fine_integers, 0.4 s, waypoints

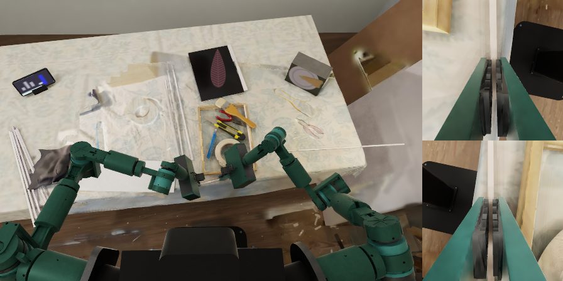R 331 -74 19, -12 48 -87, 97 23 0, 4. L 306 33 14, 6 -26 -96, -97 -23 0, 4. Camera 2 -15 1155, 40 -1 -92, -1 -100 1
33115,-7378,1892,-16765,-21115,-4415,419,30559,3295,1432,23224,-18320,3054,428

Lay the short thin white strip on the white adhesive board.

33034,-6572,5345,-16689,-21189,-4403,0,30569,4165,4881,23324,-18289,3082,0
